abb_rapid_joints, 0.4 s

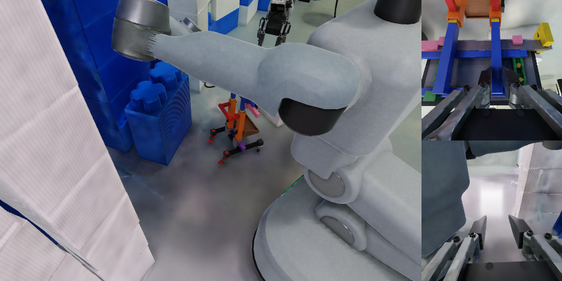R joints 36 29 -78 108 76 9 -71, 270 -15 606, -47 85 -24, 87 49 4, 37. L joints -33 -67 93 -77 115 -1 -47, 467 -97 369, -20 -66 -72, 95 -30 0, 16. Camera -143 566 1000, 50 -44 -75, -66 -75 0
T_ROB_R: MoveAbsJ [35.9,29.2,-77.6,108.3,76.1,9.4,-70.8], vmax, fine, tool0;
T_ROB_R: g_MoveTo 37.4;
T_ROB_L: MoveAbsJ [-33.2,-67.4,93.2,-76.5,115.1,-0.6,-46.9], vmax, fine, tool0;
T_ROB_L: g_MoveTo 15.9;

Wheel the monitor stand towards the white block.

T_ROB_R: g_MoveTo 38.1;
T_ROB_L: MoveAbsJ [-30.7,-71.1,89.6,-74.1,111.7,-7.9,-40.6], vmax, fine, tool0;
T_ROB_L: g_MoveTo 0.0;
